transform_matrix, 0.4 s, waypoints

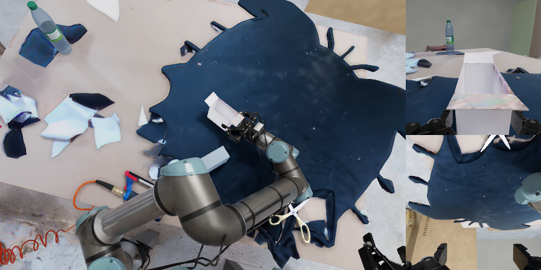R 373 -370 417, 84 -1 -54, 1 100 0, 87. L 691 105 86, 32 90 -28, 94 -34 0, 79. Camera 274 149 1055, 30 4 -95, 34 -94 7
right matrix: -0.543 0.012 0.840 0.373 0.007 1.000 -0.010 -0.370 -0.840 0.001 -0.543 0.417; gripper: 0.087
left matrix: 0.095 0.941 0.325 0.691 0.259 -0.338 0.905 0.105 0.961 -0.001 -0.276 0.086; gripper: 0.079

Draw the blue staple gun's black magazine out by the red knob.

left matrix: 0.094 0.941 0.325 0.679 0.260 -0.339 0.904 0.073 0.961 -0.001 -0.277 0.163; gripper: 0.088
